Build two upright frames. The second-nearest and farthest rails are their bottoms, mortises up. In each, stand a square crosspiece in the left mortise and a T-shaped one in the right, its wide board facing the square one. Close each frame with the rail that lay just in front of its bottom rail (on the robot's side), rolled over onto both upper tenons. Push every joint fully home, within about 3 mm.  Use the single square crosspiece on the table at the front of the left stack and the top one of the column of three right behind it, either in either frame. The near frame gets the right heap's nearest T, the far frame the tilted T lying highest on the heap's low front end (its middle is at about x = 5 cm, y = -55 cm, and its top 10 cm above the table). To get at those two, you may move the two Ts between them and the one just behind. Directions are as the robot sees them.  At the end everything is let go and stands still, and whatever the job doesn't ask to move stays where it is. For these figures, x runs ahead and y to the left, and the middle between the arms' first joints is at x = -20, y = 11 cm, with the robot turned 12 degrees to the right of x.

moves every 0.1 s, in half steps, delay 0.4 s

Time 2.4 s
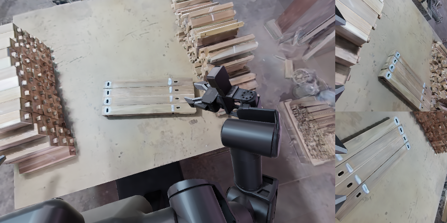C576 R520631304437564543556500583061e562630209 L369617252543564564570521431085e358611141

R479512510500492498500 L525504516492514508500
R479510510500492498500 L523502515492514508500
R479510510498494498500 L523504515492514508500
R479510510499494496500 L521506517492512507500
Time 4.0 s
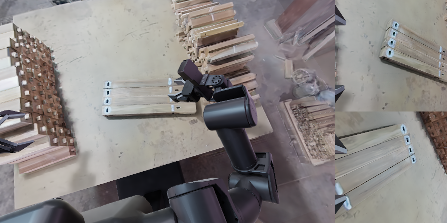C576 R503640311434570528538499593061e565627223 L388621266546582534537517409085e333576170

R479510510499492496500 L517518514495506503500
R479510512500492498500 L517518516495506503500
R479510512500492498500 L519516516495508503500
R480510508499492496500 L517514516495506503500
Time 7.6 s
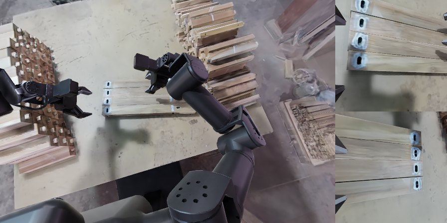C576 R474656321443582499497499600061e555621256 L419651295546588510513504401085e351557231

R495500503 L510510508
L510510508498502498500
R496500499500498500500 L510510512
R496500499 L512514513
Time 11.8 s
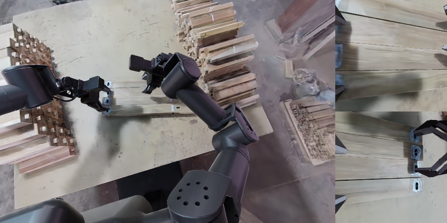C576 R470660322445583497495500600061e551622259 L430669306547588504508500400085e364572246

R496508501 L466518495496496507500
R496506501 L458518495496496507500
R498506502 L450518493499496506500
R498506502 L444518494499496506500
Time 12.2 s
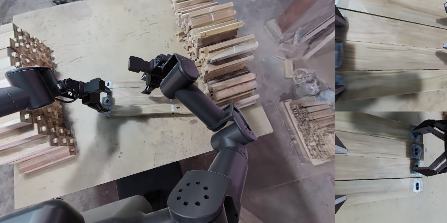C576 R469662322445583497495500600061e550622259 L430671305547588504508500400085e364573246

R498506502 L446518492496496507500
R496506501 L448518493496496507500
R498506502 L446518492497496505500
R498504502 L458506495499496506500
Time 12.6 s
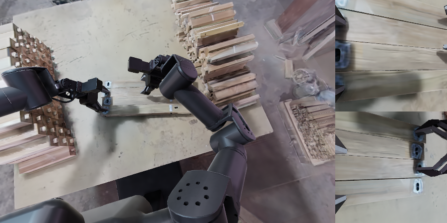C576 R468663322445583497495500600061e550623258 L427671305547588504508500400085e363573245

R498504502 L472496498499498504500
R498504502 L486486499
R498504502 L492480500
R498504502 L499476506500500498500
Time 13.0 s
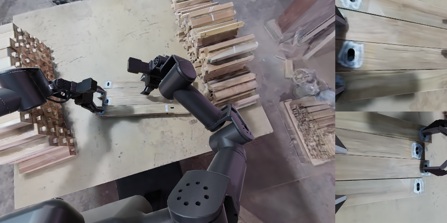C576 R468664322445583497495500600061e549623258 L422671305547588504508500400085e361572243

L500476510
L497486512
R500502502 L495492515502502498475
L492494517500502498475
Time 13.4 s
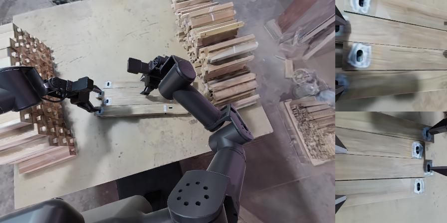C576 R467664322445583497495500600061e549624258 L419669305546589504509500400085e359571242

R498502502 L491498514500500500483
L493500515
L493500513
L493500513
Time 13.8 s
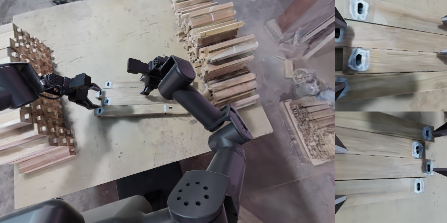C576 R467665323445583497495500600061e548624258 L419666307547588504508500400071e359570242

L493500513500502500500
L494502511
L494502511
L494502507
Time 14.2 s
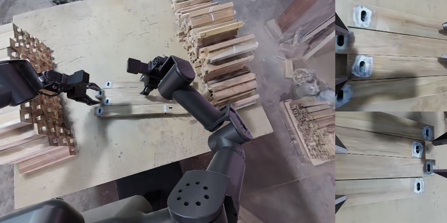C576 R467665323445583497495500600061e548624259 L417666310547588504508500400061e360571243

L496500507
L496500507
L496500507
L497500505
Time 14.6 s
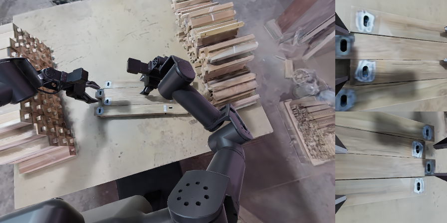C576 R467665323445583497495500600061e548624259 L416666312547588503507500400061e361572243

L499500504
L499500504
L497500505
L497500505
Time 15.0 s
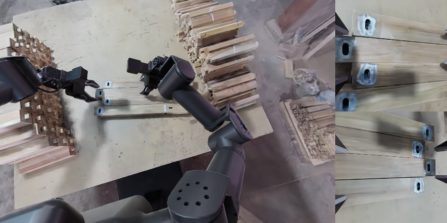C576 R467665323445583497495500600061e548624259 L415666313547588503507500400061e362573244

L497502503
L499502504500502500500
L497500503
L499500506
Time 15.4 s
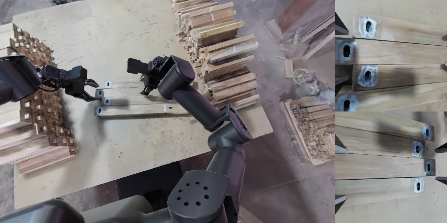C576 R467665323445583497495500600061e548624259 L414666314547588503507500400061e362573244

L497500505
L497500503
L497500503
hold
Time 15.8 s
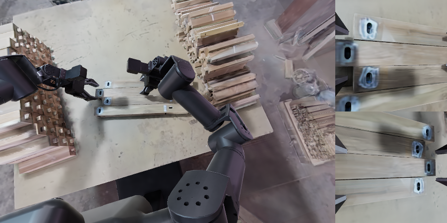C576 R467665323445583497495500600061e548624259 L414666315547588503506500400061e363574244

hold
hold
hold
R500502492 L502512500
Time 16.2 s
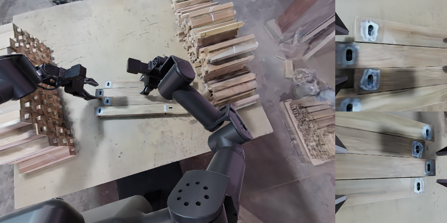C576 R467665323445583497495500600061e548624258 L413666316547588503506500400061e363574245

R497504485 L502524500
R496506479 L502532498
R500504484 L500526498
R500502490 L500524498
R503502497 L500524500
R504502499 L500518500500500500460
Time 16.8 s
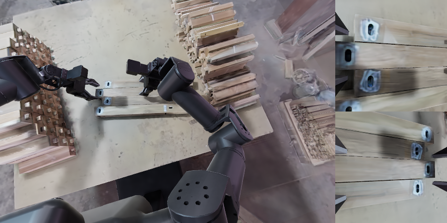C576 R466665321445583497494500600061e548624258 L414669316547588503506500400061e364576245

R504502499 L500508500500500500460
R504502499 L500500502500500500460
R504502499 L500500500500500500460
L500500500500500500460
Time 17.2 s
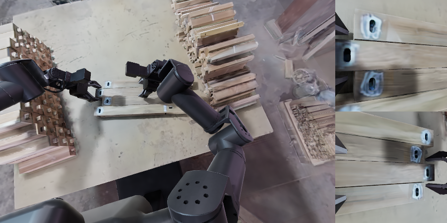C576 R465665320445583497494500600061e549625257 L414674316547588503506500400055e365579246

L500500500500500500460
L500488500499500504490
L502478500501500506490
L503468503501500506490
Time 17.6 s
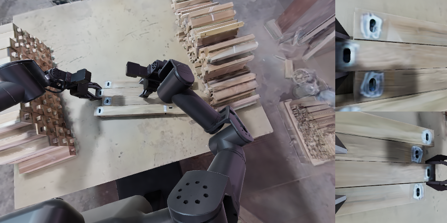C576 R466666319445583497495500600061e549625257 L414674316547588503506500400045e365579246

L504468501501500506490
L505466503500500508490
L505464503500500508490
L505464503501500506490
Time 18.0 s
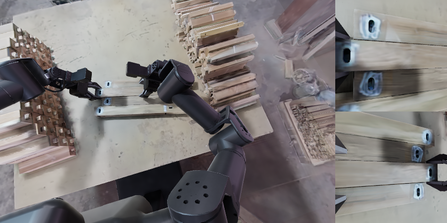C576 R466666319445583497495500600061e549625257 L414672316544590503506500400045e365577246

L503472503501500504490
L505472503501500504490
L505468503501500506490
L507464504501502506490
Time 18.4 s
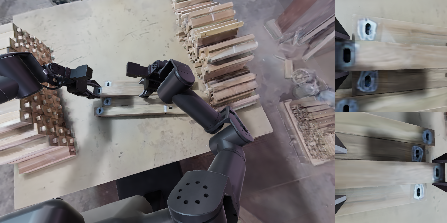C576 R466666319445583497495500600061e549625257 L415666316539592502506500400045e366571246

L505466503501502506490
R500500500500498500460 L505478503
R500500500500498500460 L505488503
R500500500500500500460 L504494501
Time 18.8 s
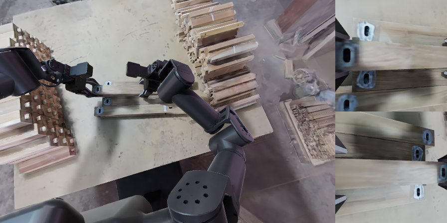C576 R466666319445583497495500600061e549625257 L416661316536593502506500400045e366567246

R500500500500500500460 L504494501
R500500500500500500460 L504494501
R500500500500500500460 L504494501
L504494501500500500520
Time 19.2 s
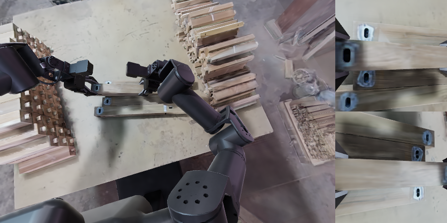C576 R466666319445583497494500600045e549625257 L416658316533594502506500400045e367565247

L503496503500500500520
L502498502500500500518
L495508497500498500505
L493508496
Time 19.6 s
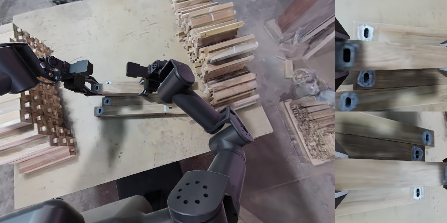C576 R466666319445583497494500600045e549625257 L416658316533594502506500400045e367564247

L495506497
L498504498
R498494502501500496490 L490498498
R496490501501500494490 L484494499
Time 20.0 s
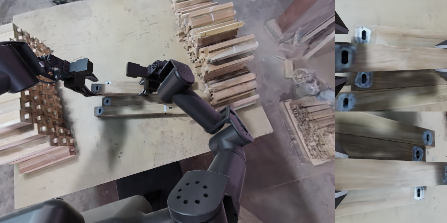C576 R466666319445583497494500600045e549625257 L417657317534594503506501400063e367564247

R492484500501498494490 L480490500
R494484501501498494490 L484490500
R495484503501500494490 L485492501
R495486503501500494490 L488492499
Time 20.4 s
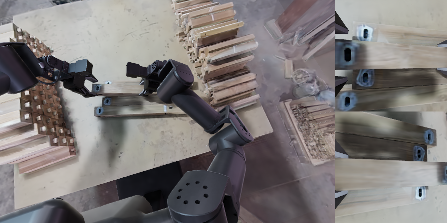C576 R466666319446584497495500600045e549624257 L415657316534594502506500400063e366564246

R494486501503498495490 L488492499
R494488501 L488494499
R495488503501498496490 L490494500
R497490503 L492494500
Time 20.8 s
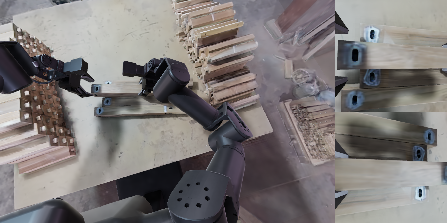C576 R466664319450587497495501600045e548623260 L412656316534594502506500400063e365563245

R495490503501500496490 L492494500
R498492502 L492496500
R493490503 L492496498
R495492503 L496496499
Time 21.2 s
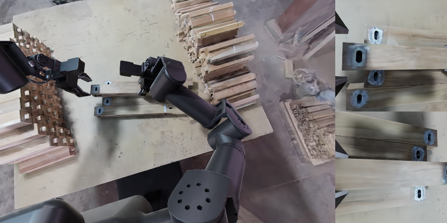C576 R465663319453588497494501600045e547622262 L410655316534594503506500400063e363563244

R495492503502500498490 L496496501
R496492501 L496496501
R494492501 L494496501
R496492501 L494494501
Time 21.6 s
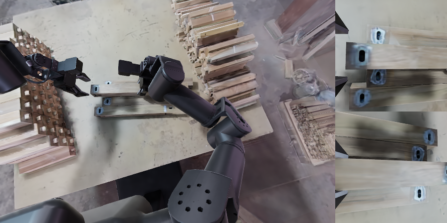C576 R465662319455589497494501600045e546621263 L409654316534594503506500400063e363563244

R496492501500498498490 L494494501
R495492503 L494496501
R497492503 L494496501
R498496502500500498490 L494496501
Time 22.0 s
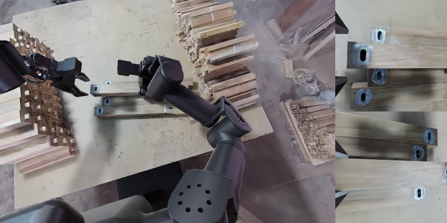C576 R465662319455589497495500600045e546621263 L408654315534594502506500400063e362563243

R498496500 L494496501
R496494501 L494496501
R498494502500500498490 L496496501
R498496500 L498496502
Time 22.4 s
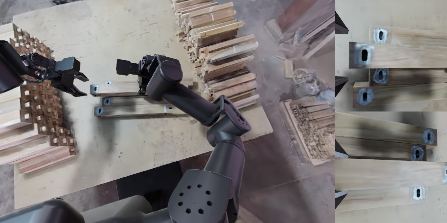C576 R465661319456590497494500600045e546620264 L407654315534594502506500400063e362562243

L498496502
L498498502
hold
hold
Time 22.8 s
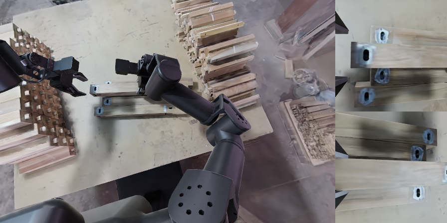C576 R465660319457590497494500600045e545620265 L407653315534594502506500400063e362562243

hold
R500496492516500501490 L498492491500500500486
R501490484532500503490 L496486481500500498486
R504492470536500504490 L495482476501500496491
R506494471536500502490 L495484474
R504496470534500501490 L495484476501500496500
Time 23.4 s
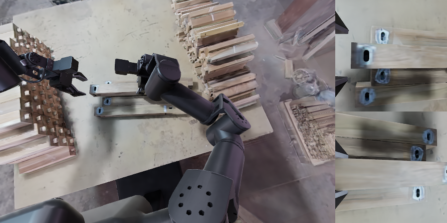C576 R464660319457590500494498600045e546620264 L406653315534594503506501400062e361562242

R506498473534500501490 L497484477501500494500
R504502470534500501490 L497484477
R504504470534498501490 L497482475501500496500
R503506468534498501490 L497482475503498497500
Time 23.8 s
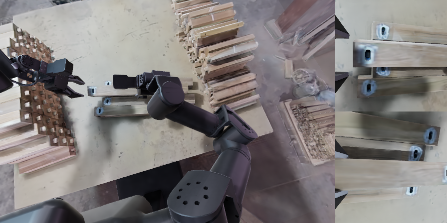C576 R464657316455586524495471596045e552623256 L405650311536593503506501400051e357559238

R504508470534500501490 L495484474503498497500
R503512470534498501490 L497484475501500496500
R503516470534498501490 L495484476501500496500
R504518472533500501490 L495484474501500496500
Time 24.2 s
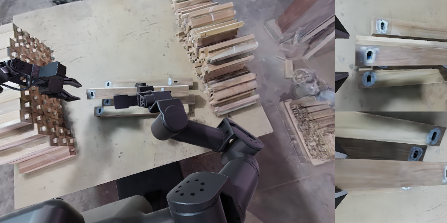C576 R465655312454576546496446584045e558625246 L404646306539592505506502400051e353557233

R504518474531500501490 L495484474501500496500
R504520482525500499490 L495484476503500497500
R505524489519500498490 L495484476503498497500
R503522495516500500490 L495484474501498496500
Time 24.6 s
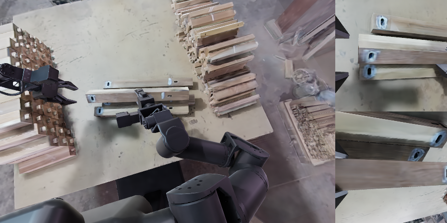C576 R465656308453560565497425566045e563626236 L404643301541591506506503400051e349556228

R501520496516500500490 L497484477501500496500
R503512495510500500514 L497484477501500496500
R504504491504500501512 L497484475501500496500
R504498493500500500510 L495484474501500496500
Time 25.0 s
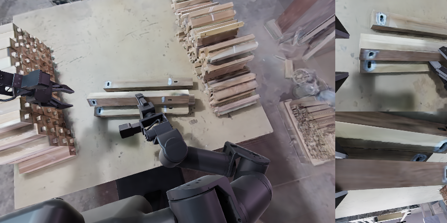C576 R465659305453547574497415552045e565626230 L403640296544590507507505400051e345555222

R506502491 L495484474501500496500
R512500484 L495484474501500496500
R515498477 L495484474503500497500
R518496475 L495484476
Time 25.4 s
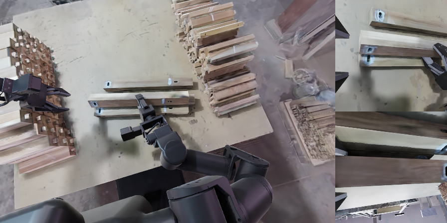C576 R465659305452542577498412547055e566626227 L402636292546588508507506400051e342554216

R517496477 L495484476501498496500
R519496480 L495484476
R521496480499500496500 L493486474501500496500
R524498483497502493500 L495484474
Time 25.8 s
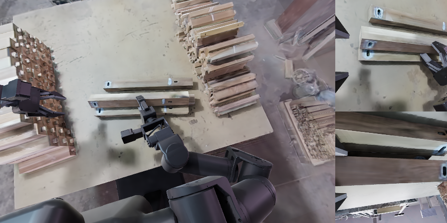C576 R467658302452542577498412547056e567625226 L401633287549587510508507401051e339555210

R526500485495504493500 L495484474501500496500
R527502488496504491484 L493486476503498497500
R527500490494504489484 L491488476503498497500
R528500494494504489489 L491488474501500496500
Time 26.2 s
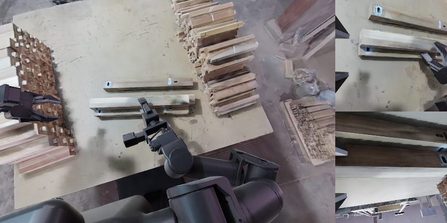C576 R469655299452542577498412547056e570622225 L400630283551586511508507401051e337555204

R527498500496506489500 L489488475501500496500
R528500502496506489500 L489488475
R525500499494504489500 L491488476501498496500
R526498502495506487500 L491488476
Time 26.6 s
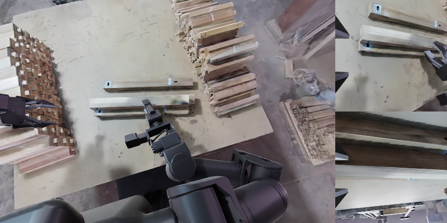C576 R475653298458547578494413549042e572620225 L398627277553584512509509401051e334558196

R526496502496506489500e500500500 L489490475501498496500
R524500501496504491500e503498497 L489490475
R527502500496506491500 L487494477501498496500
R530502503496506489500 L487494477
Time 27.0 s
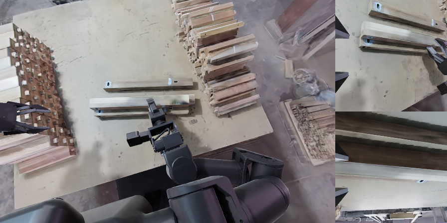C576 R480652299465552578489415552041e573619227 L396625272555582513510509401051e333561188

R528502502496506489500 L485494474500498498500
R528498502496506489500 L487492475503498497500
R526502502496504489500 L487492477
R528502504496504489500 L486494479500498498479
